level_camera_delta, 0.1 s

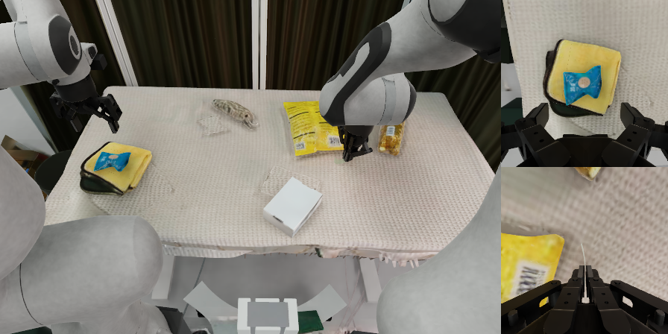R 270 668 608, 0 100 -1, 40 -1 -92, 3. L -380 537 580, 0 100 0, 100 0 -7, 85. Camera 699, -1 76 65, 100 1 0

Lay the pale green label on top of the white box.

R498457496505494504497 L500500500500500500501
